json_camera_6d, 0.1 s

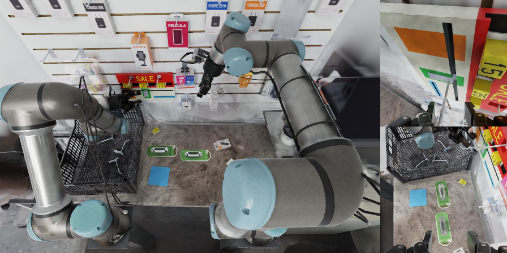R 45 -151 853, -32 52 79, 17 -79 59, 52. L -272 -156 1094, 83 -27 49, 12 -77 -63, 45. Camera 1162, 0 -55 -83
{"right": {"position": [0.045, -0.151, 0.853], "rotation": [-0.933, -0.324, -0.159, 0.174, -0.790, 0.588], "gripper": 0.052}, "left": {"position": [-0.272, -0.156, 1.094], "rotation": [-0.550, -0.578, 0.604, 0.118, -0.769, -0.628], "gripper": 0.045}}

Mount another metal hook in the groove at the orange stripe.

{"right": {"position": [0.045, -0.151, 0.853], "rotation": [-0.932, -0.324, -0.159, 0.174, -0.790, 0.588], "gripper": 0.052}, "left": {"position": [-0.276, -0.154, 1.091], "rotation": [-0.551, -0.576, 0.604, 0.117, -0.770, -0.627], "gripper": 0.045}}
